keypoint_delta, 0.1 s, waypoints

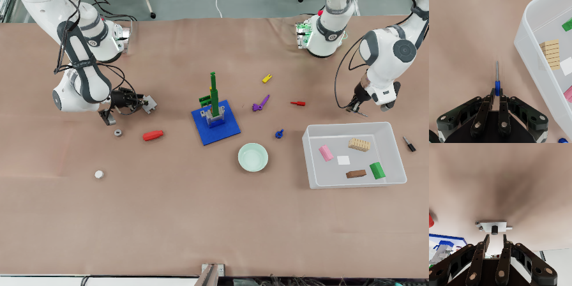R -354 978 576, 58 70 41, -62 6 78, 34. L 534 976 514, 0 100 0, -47 0 -88, 12. Camera 1022, -3 94 35, 100 4 0

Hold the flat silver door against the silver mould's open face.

R505514495495501504500501496 L500500500506500510494500489
